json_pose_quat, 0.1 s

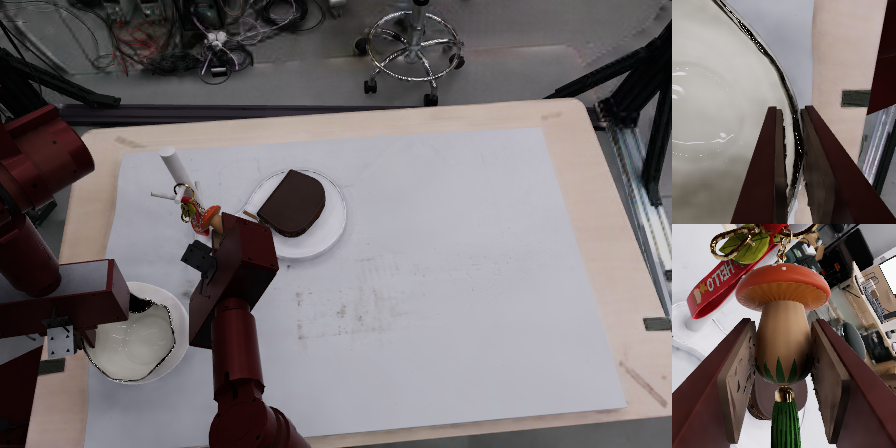R 396 64 165, 22 88 -42, 68 17 71, 22. L 173 37 110, -18 -14 -97, -94 30 13, 6. Camera 398 -234 736, 21 37 -90, 88 -48 1
{"right": {"position": [0.396, 0.064, 0.165], "rotation": [0.115, -0.372, -0.757, -0.525], "gripper": 0.022}, "left": {"position": [0.173, 0.037, 0.110], "rotation": [0.114, 0.591, -0.798, 0.003], "gripper": 0.006}}

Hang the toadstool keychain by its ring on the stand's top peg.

{"right": {"gripper": 0.014}, "left": {"gripper": 0.000}}
